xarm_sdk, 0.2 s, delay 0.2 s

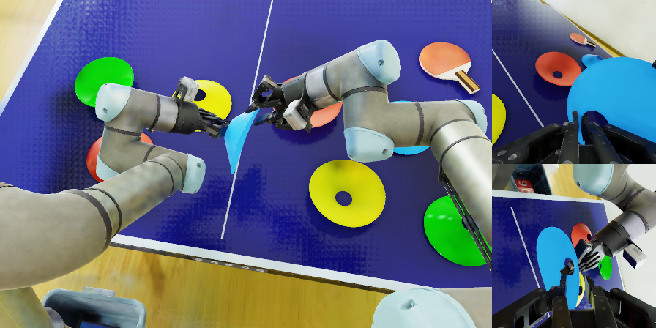R 520 28 268, 16 70 -70, 39 61 69, 30. L 552 92 168, 23 -74 -63, -76 -54 37, 7. Camera -3 24 1023, 47 3 -88, 1 -100 -3
right.set_servo_cartesian([520.3, 28.3, 267.9, 135.4, -10.0, 157.3])
right.set_gripper_position(292)
left.set_servo_cartesian([551.7, 91.6, 167.9, 150.0, -43.1, -32.8])
left.set_gripper_position(68)

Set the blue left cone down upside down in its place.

right.set_servo_cartesian([517.7, 12.8, 287.3, 135.5, -9.8, 157.1])
right.set_gripper_position(288)
left.set_servo_cartesian([550.7, 91.3, 166.3, 153.4, -44.4, -37.3])
left.set_gripper_position(1)
